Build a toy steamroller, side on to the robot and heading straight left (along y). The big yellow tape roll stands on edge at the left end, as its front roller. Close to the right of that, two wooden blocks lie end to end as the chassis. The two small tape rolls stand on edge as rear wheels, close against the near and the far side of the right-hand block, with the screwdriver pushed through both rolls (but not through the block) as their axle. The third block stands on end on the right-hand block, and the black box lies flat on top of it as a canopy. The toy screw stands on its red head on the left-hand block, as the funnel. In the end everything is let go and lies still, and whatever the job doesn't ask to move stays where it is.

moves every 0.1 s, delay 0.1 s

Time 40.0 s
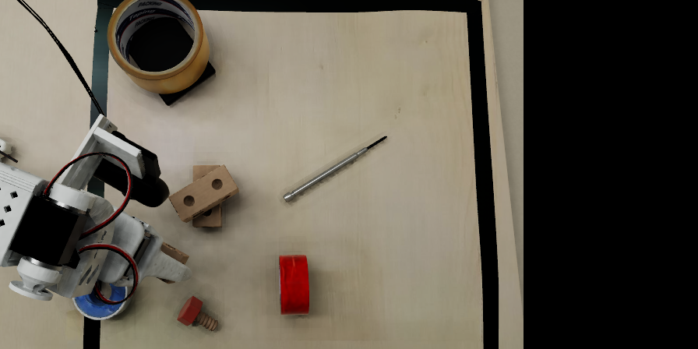C582 R475616256500600500415501552061

R516498502499517499490
R515500502500517500490
R515501502500517499490
R514503502500517499490
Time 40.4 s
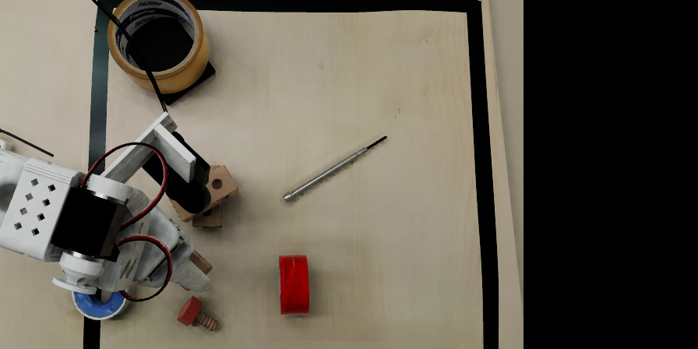C582 R482615256502600499431502572061

R514505502500517500490
R514506502500518500490
R514507503500518499490
R515509502500517498490
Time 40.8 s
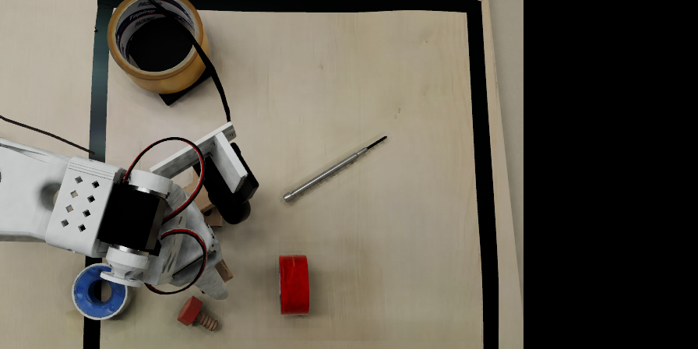C582 R487616257504600499452503588061

R516510502500517498490
R516511502501517498490
R516512501501517498490
R513514502501517500490
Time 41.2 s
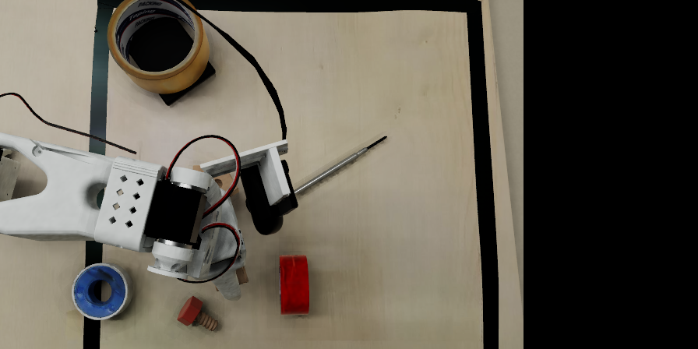C582 R493620258505600498476503597061

R512515503501517500490
R511516503501514500490
R509515503501509500490
R507512503500507500490
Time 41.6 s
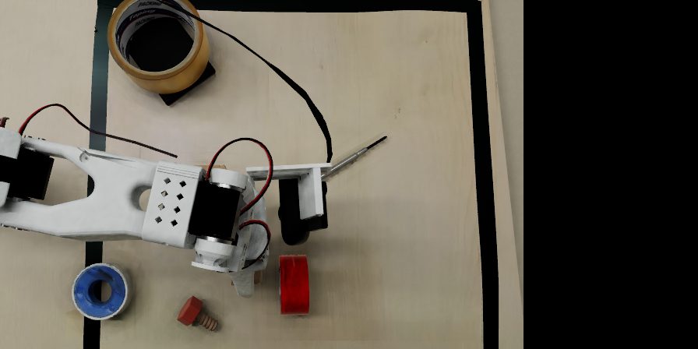C582 R498626258506600498497502600061

R506510502500506500490
R504506501500503500490
R502505502
R501506503
